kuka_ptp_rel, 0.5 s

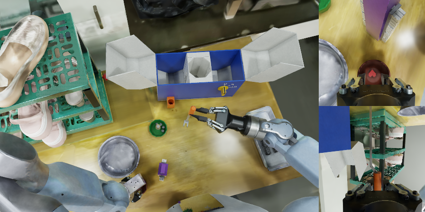R joints -79 35 14 107 -133 -25 40, 370 -100 263, 47 88 7, -88 47 0, 18. L joints 143 58 -45 -129 -84 11 -31, 189 155 25, 7 -20 -98, -95 -33 -1, 36. Camera 170 71 1178, 26 -7 -96, -26 -97 0

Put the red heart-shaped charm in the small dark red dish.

R: GRIP(0.0)
L: PTP_REL {A1 -28.54, A2 -16.12, A3 21.25, A4 -5.51, A5 16.58, A6 -8.00, A7 20.71}
L: GRIP(36.4)
